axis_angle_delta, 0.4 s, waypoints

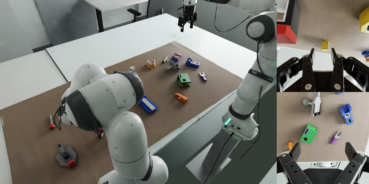R 538 -416 350, -11 -3 -99, -3 -100 3, 87. L 325 292 41, -62 -49 -61, 63 -78 -2, 42. Camera -175 522 868, 57 -42 -70, -59 -81 0

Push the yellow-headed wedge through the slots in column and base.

left position: -1.2 -1.6 -1.3; rotation: -0.38 -0.53 0.75 2.0; gripper: 4.1
